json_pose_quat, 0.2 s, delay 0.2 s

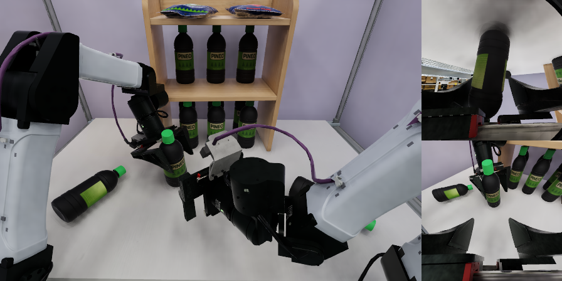R 208 31 123, 82 56 -13, 57 -82 0, 87. L 328 95 97, -22 -39 -89, 88 -48 0, 87. Camera -137 7 459, 84 0 -54, 0 -100 1
{"right": {"position": [0.208, 0.031, 0.123], "rotation": [0.195, -0.717, -0.224, -0.631], "gripper": 0.087}, "left": {"position": [0.328, 0.095, 0.097], "rotation": [0.117, 0.836, 0.498, -0.200], "gripper": 0.087}}

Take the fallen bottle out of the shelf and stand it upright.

{"right": {"rotation": [0.194, -0.717, -0.224, -0.631]}, "left": {"position": [0.341, 0.105, 0.099], "rotation": [0.105, 0.836, 0.496, -0.208]}}
